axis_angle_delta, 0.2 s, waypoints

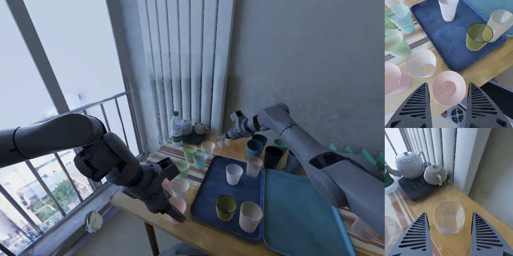R 652 -163 68, 64 30 -71, 42 -91 1, 102. L 212 89 71, 25 -34 -91, -82 -57 0, 93. Base. Camera -118 26 580, 87 1 -50, 0 -100 0

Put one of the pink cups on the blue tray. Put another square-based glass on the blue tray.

right position: -0.1 0.1 -0.2; rotation: 0.36 0.83 -0.42 0.4; gripper: 9.1
left position: 0.0 -0.1 -0.1; gripper: 8.8
